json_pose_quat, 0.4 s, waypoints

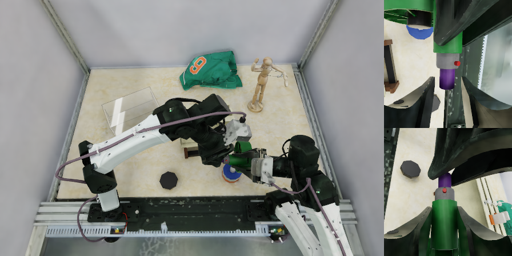R 102 -136 277, 18 97 -19, 85 -6 53, 32. L 111 -86 275, -11 -60 -79, -98 -7 19, 33. Camera -165 -23 952, 50 2 -87, 0 -100 -3
{"right": {"position": [0.102, -0.136, 0.277], "rotation": [0.253, -0.432, -0.638, -0.585], "gripper": 0.032}, "left": {"position": [0.111, -0.086, 0.275], "rotation": [0.275, 0.713, -0.624, 0.164], "gripper": 0.033}}

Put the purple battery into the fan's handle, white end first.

{"right": {"position": [0.102, -0.136, 0.278], "rotation": [0.253, -0.431, -0.638, -0.585], "gripper": 0.000}, "left": {"position": [0.111, -0.066, 0.280], "rotation": [0.276, 0.710, -0.625, 0.169], "gripper": 0.034}}
